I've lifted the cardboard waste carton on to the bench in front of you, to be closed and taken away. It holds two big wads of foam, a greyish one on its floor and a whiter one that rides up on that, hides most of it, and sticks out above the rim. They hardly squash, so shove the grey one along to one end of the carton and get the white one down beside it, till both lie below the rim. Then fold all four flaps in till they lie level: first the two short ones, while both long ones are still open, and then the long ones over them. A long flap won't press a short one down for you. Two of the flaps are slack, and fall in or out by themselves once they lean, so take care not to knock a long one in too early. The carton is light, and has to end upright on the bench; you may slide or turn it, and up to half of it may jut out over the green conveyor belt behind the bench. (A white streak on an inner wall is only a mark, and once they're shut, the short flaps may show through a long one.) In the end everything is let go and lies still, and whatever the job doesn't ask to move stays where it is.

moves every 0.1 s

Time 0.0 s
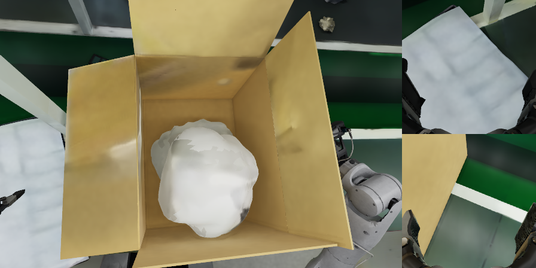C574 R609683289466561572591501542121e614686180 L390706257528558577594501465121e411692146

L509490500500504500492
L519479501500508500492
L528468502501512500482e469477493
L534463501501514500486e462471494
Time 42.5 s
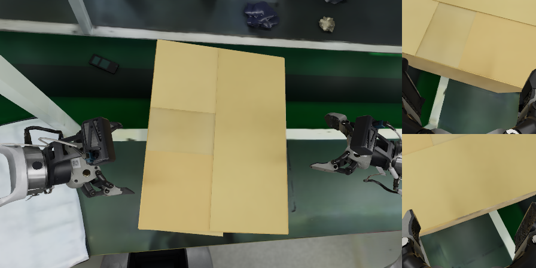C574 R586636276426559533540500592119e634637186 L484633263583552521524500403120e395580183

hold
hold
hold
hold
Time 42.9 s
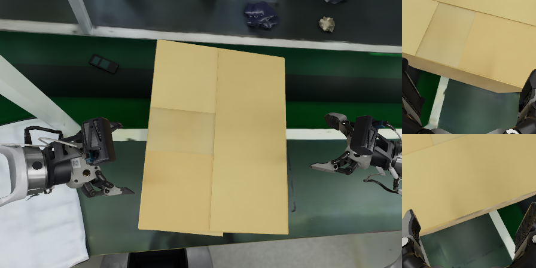C574 R586636276426559533540500592119e634637186 L484633263583552521524500403120e395580183

hold
hold
hold
hold
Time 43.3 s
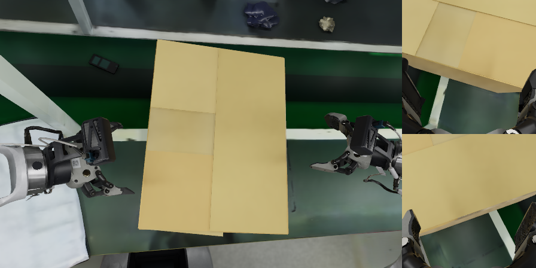C574 R586636276426559533540500592119e634637186 L484633263583552521524500403120e395580183

done
